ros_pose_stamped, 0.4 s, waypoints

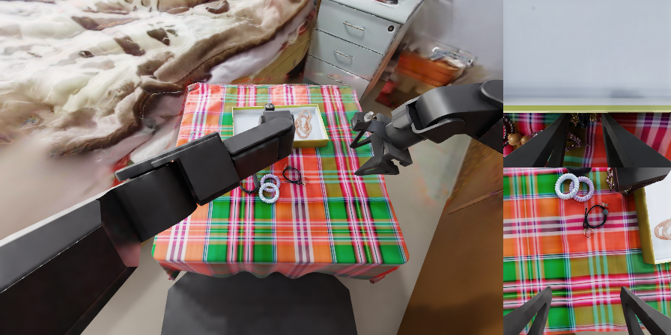R 491 -216 141, 4 43 -90, 100 -8 1, 71. L 594 -29 13, 20 1 -98, 7 -100 0, 34. Base. Camera 217 25 568, 50 0 -86, 0 -100 0
right_pose: {position: {x: 0.4910, y: -0.2158, z: 0.1412}, orientation: {x: -0.716, y: -0.662, z: -0.165, w: 0.147}}
right_gripper: {position: 0.0708}
left_pose: {position: {x: 0.5938, y: -0.0292, z: 0.0126}, orientation: {x: -0.994, y: -0.035, z: -0.100, w: 0.003}}
left_gripper: {position: 0.0345}
base: {forward: 0.0000, left: 0.0000, turn_left: 0.000}

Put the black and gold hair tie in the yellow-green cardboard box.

right_pose: {position: {x: 0.4910, y: -0.2157, z: 0.1413}, orientation: {x: -0.716, y: -0.663, z: -0.165, w: 0.147}}
right_gripper: {position: 0.0717}
left_pose: {position: {x: 0.5955, y: -0.0261, z: 0.0128}, orientation: {x: -0.994, y: -0.034, z: -0.103, w: 0.006}}
left_gripper: {position: 0.0219}
